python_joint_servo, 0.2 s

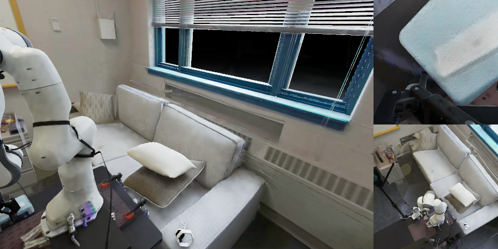R joints 131 11 9 -167 -31 177 -66, -266 165 355, -1 1 -100, 82 -57 -1, 86. Camera -98 -675 1058, 65 62 -44, 71 -70 5
arm.servo_j([2.286, 0.195, 0.149, -2.920, -0.543, 3.088, -1.150])
arm.gripper.move(0.086)

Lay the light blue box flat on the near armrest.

arm.servo_j([2.137, 0.207, 0.151, -2.907, -0.555, 3.058, -1.300])
arm.gripper.move(0.087)
